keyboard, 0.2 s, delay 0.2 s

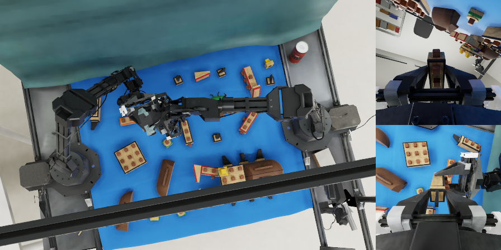R -111 1186 263, -48 88 -2, -36 -18 92, 30. L -152 1258 266, 36 15 -92, 82 42 39, 31. Camera 1399, 0 98 21, 100 0 0

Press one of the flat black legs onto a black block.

R> r3 j1 x30 L> x31
